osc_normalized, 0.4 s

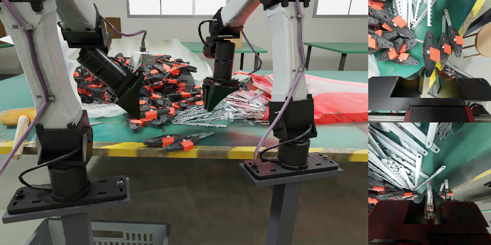R 303 -139 61, -7 9 -99, -97 -26 4, 12. L 241 93 84, 17 -68 -71, -97 -26 1, 29. Camera -462 124 316, 91 -22 -36, -23 -97 0

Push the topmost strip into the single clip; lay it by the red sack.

[-0.002, -0.002, 0.001, 0.000, 0.000, -0.006, 1.00, 0.000, 0.000, 0.000, 0.000, 0.000, 0.000, 1.00]
